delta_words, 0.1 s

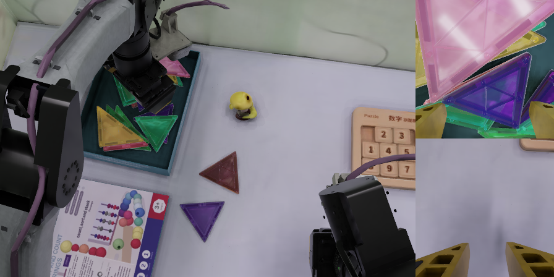R 172 690 109, 1 94 34, 100 0 -2, 30. L -115 789 391, -2 100 -3, 69 -1 -72, 69. Camera 817, 0 94 35, 100 0 0

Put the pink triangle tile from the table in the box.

R right 0 tipaway 0 open 1 L left 6 up 43 near 3 tipaway 1 tipright 1 close 1
